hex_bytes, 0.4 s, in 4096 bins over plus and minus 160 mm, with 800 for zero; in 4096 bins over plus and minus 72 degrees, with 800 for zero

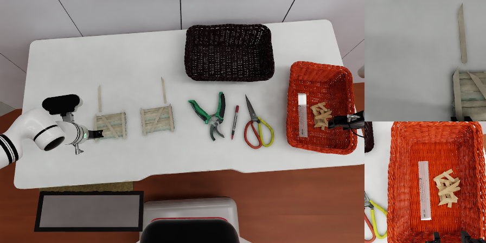R 433 693 189, 1 100 9, 99 0 -10, 35. L -317 835 196, -3 98 20, 99 1 14, 13. Camera 853, -2 96 28, 100 2 0

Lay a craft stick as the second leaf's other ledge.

8008008008008008007378037F477C800800800480
